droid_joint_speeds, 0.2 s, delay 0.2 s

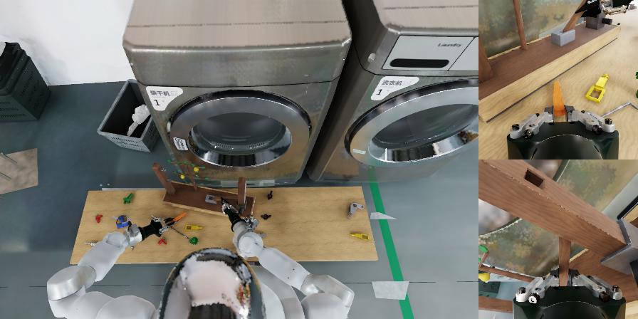R joints -49 68 -26 86 90 16 16, 513 51 208, 82 41 -40, -12 -56 -82, 14. L joints 34 -36 46 -51 -53 -34 39, 442 293 125, 47 -73 -50, -84 -54 0, 15. Camera 41 -41 1491, 47 1 -88, -3 -100 -2

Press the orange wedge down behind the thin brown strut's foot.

[0.00, 0.00, 0.00, 0.00, 0.00, 0.00, 0.00, 1.00, -0.10, 0.18, -0.13, -0.42, 0.65, 0.18, -0.22, 1.00]
